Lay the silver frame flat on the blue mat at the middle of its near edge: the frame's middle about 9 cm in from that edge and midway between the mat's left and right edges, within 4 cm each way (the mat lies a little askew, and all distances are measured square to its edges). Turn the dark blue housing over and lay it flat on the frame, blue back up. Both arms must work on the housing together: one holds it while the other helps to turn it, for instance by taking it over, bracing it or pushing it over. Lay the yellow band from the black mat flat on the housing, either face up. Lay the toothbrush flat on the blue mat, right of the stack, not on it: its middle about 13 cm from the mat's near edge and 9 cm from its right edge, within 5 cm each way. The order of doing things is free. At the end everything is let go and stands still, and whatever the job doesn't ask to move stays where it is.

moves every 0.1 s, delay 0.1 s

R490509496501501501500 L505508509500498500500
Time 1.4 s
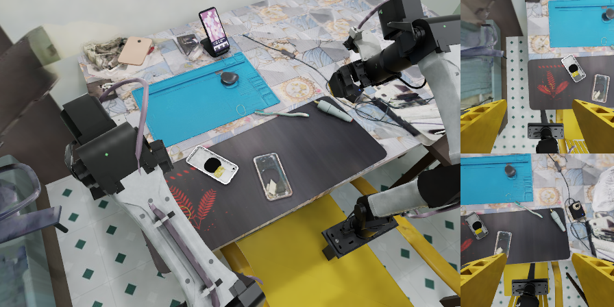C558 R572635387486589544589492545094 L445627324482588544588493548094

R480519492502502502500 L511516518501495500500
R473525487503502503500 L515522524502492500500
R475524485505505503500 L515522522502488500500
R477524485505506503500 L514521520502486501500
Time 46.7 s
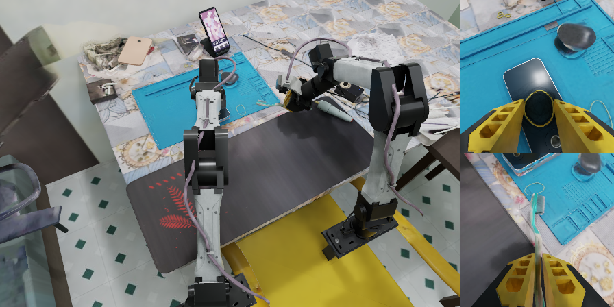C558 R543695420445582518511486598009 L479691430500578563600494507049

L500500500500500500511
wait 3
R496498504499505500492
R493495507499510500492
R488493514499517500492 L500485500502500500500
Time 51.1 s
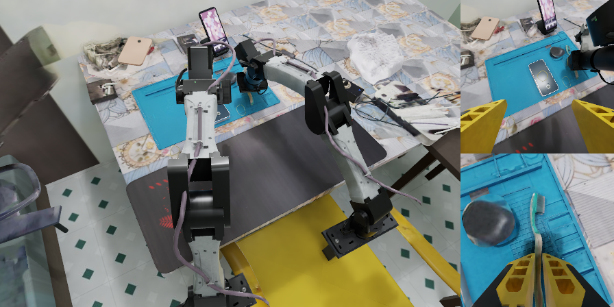C558 R515704450498586551599493515009 L476653403498570571599494509093

R497505505502502499492
R498504503
R500503502
R500502501
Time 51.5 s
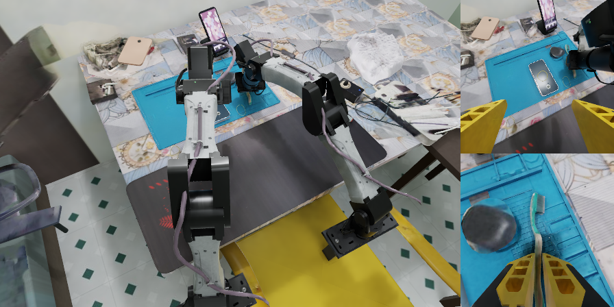C558 R514705451500585552599492513009 L476653403498570571599494509093

R501502500
R501502500
R501502499
R501502499
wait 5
R500502499500500500524
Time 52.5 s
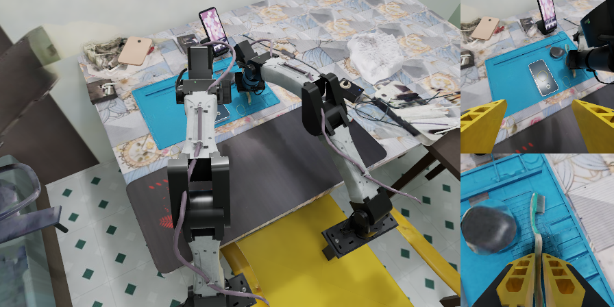C558 R514705452500585553599492513008 L476653403498570571599494509093

R501502499500500500524
R501502499500500500517
R501502498
hold
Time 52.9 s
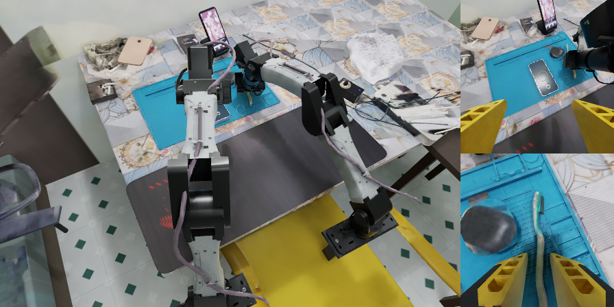C558 R514706452500585553599492513031 L476653403498570571599494509093

hold
R500483500502500501500
R500468500504500503500
R500454500506500504500
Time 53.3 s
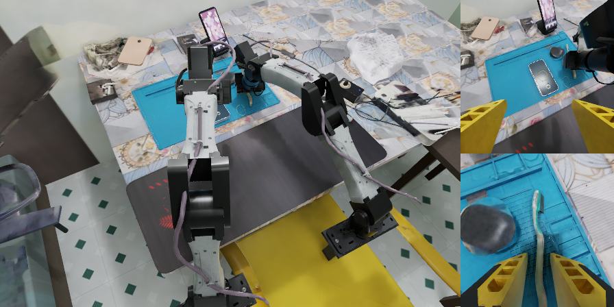C558 R514706451500585553599492513031 L476653403498570571599494509093

R500439501508500506500
R498434503509500506500
R497435504509500507500
R499443502508500505540
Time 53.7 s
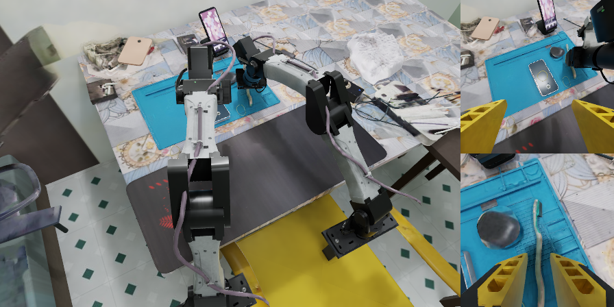C558 R514697451498583556599494513031 L476653403498570571599494509093

R500448500507500505540
R508448489504500503540
R517445478502500501523
R522446471501500501511
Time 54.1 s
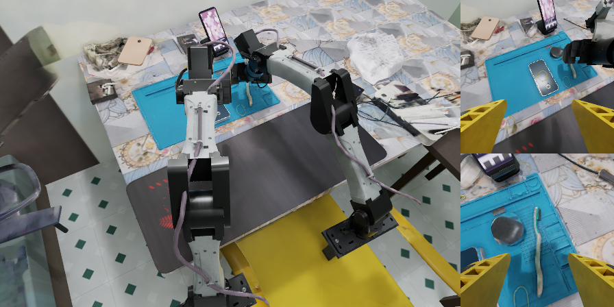C558 R516690448498583555599494513093 L476653403498570571599494509093

R523450472501500501500
R521458475501500501500
R514468483
R512472485501500501500
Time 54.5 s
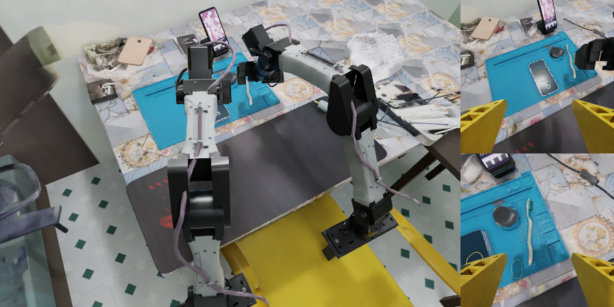C558 R522682439499584554599493513093 L476653403498570571599494509093

R512473486
R512470487501500501500
R510467489
R509468492503500502500
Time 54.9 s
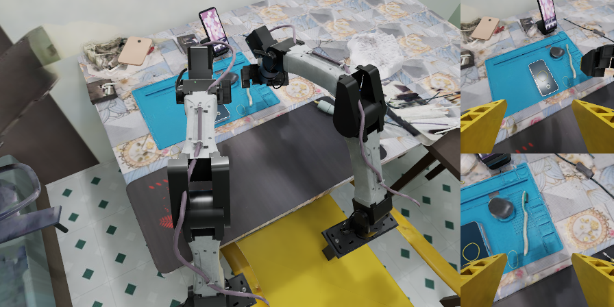C558 R525681435501586551599491513093 L476653403498570571599494509093

R509471492503500502500
R509473492
R509474492502500502500
R509473493
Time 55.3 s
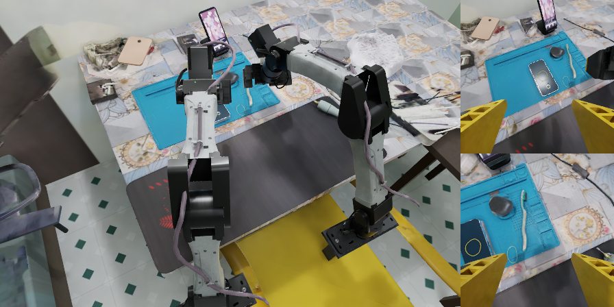C558 R527679433501586551599491513093 L476653403498570571599494509093

R507474495502500502500
R506475497503500502500
R505476499503500502500
R504476500504500503500
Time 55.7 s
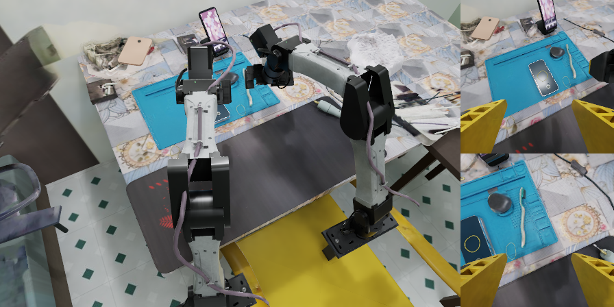C558 R528679431502587550599490514093 L476653403498570571599494509093

R504476500504500503500
R504476500504500503500
R504479500503500502500
R503488500
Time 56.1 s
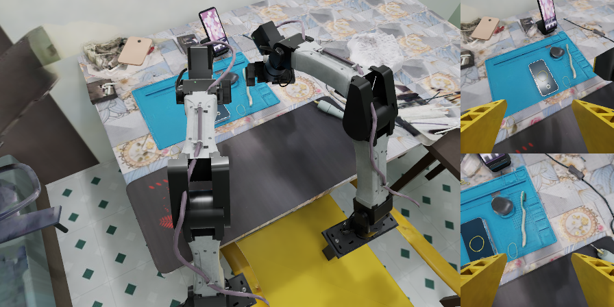C558 R528673431500585552599492513093 L476653403498570571599494509093

R501497501
hold
hold
hold
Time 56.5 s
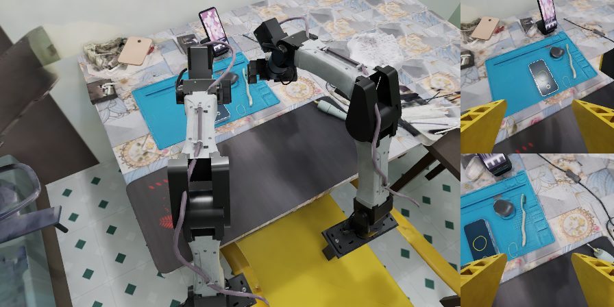C558 R529673431500585552599492513093 L476653403498570571599494509093

R499499502
R499499502
R499499502
R498499502
R499500502
hold
R499502501
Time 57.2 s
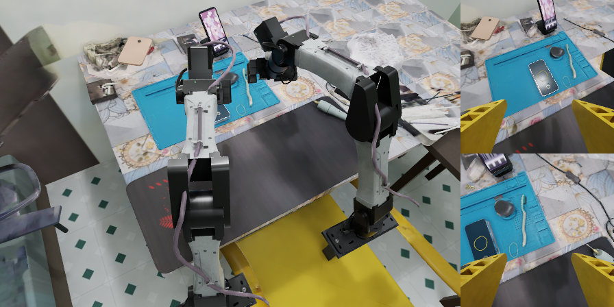C558 R529672431499585552599492513093 L476653403498570571599494509093

R500503500
R500503500
R500503500
R500503500
R500503500
R500503500
R500503500
R500503500
R500503500
hold
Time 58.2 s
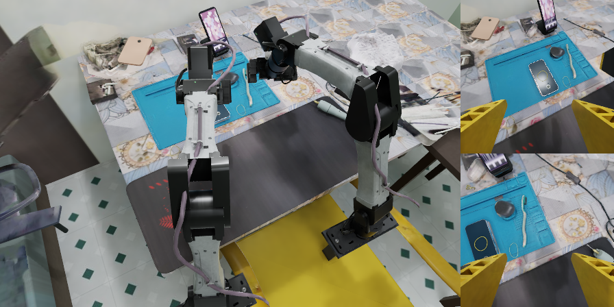C558 R529672432499585552599492514093 L476653403498570571599494509093

hold
hold
hold
hold
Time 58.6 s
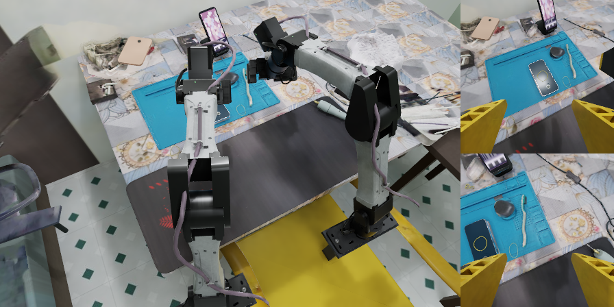C558 R529672432500585552599492514093 L476653403498570571599494509093

done
